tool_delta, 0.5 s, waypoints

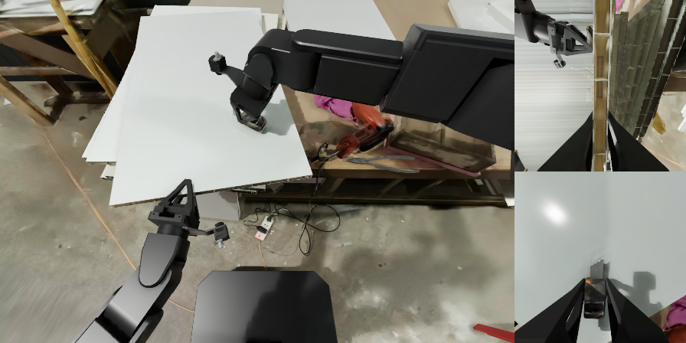R -31 365 367, -31 94 14, 44 1 90, 31. L -148 397 192, 11 0 99, -2 100 0, 16. Base. Camera 524, 0 87 50, 100 0 0

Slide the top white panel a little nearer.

R501499501500500500525 L503493499501500498532 B500500500
